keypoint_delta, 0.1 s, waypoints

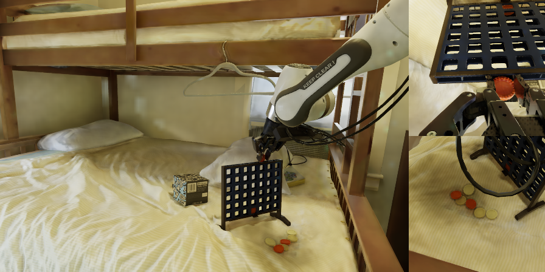R 224 243 887, -14 90 41, -93 2 -37, 30. Camera 572, 1 19 98, 100 -4 0

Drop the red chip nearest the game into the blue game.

R503507498469500491524498513
